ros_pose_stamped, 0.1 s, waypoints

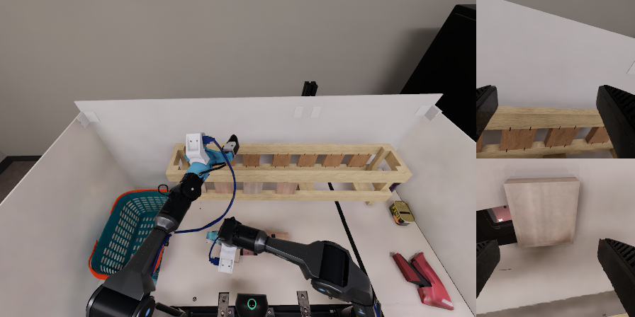R 234 112 222, 23 5 -97, 16 98 9, 95. L 469 140 538, 95 -30 -10, -26 -93 27, 94. Camera -49 71 1009, 67 1 -74, -1 -100 -2
right_pose: {position: {x: 0.2344, y: 0.1116, z: 0.2217}, orientation: {x: 0.083, y: 0.989, z: 0.035, w: 0.114}}
right_gripper: {position: 0.0948}
left_pose: {position: {x: 0.4687, y: 0.1401, z: 0.5384}, orientation: {x: 0.743, y: -0.010, z: 0.642, w: 0.191}}
left_gripper: {position: 0.0938}

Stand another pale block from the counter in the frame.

right_pose: {position: {x: 0.2361, y: 0.1128, z: 0.2165}, orientation: {x: 0.078, y: 0.990, z: 0.036, w: 0.116}}
left_pose: {position: {x: 0.4688, y: 0.1406, z: 0.5381}, orientation: {x: 0.740, y: -0.012, z: 0.643, w: 0.196}}
left_gripper: {position: 0.0948}
